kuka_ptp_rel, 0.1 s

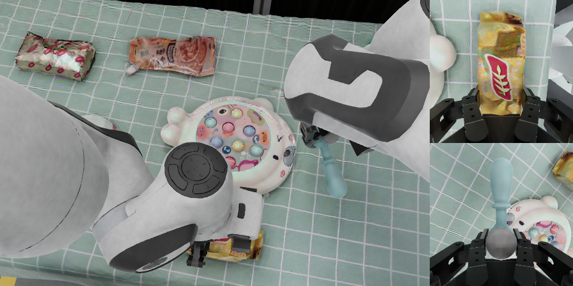R joints 5 5 4 -140 21 145 95, 474 -142 132, -1 21 -98, -54 82 18, 34. L joints -13 8 -21 -161 14 168 -6, 289 25 35, 0 0 -100, -100 -5 0, 52. Camera 115 -31 840, 40 8 -91, 19 -98 0

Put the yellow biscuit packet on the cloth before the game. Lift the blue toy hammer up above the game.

R: GRIP(0.0)
L: PTP_REL {A1 -0.17, A2 0.11, A3 0.19, A4 -0.10, A5 0.39, A6 0.20, A7 -0.34}
L: GRIP(82.7)
